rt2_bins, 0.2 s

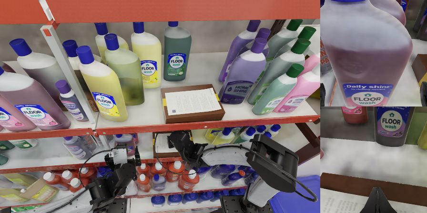R 324 -10 106, 86 22 -47, 24 -97 -2, 0. L 218 216 127, 95 0 -31, 3 -100 7, 98. Camera -86 77 821, 62 -3 -78, -3 -100 2

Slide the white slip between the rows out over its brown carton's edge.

0 136 127 117 127 137 125 255 142 131 126 126 127 131 0
